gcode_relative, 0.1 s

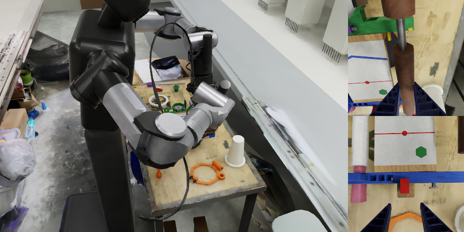R 304 -128 120, -9 49 -87, 98 17 0, 40. L 353 27 152, 3 -13 -99, 99 15 1, 20. Camera 113 -981 905, 9 78 -62, 99 -12 0

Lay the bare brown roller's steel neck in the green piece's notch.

T1 G91 G1 X0.0 Y0.0 Z0.0 A0.0 B0.0 C0.0 S40.3
T2 G91 G1 X0.8 Y0.2 Z-7.0 A0.1 B-0.1 C-0.2 S0.0
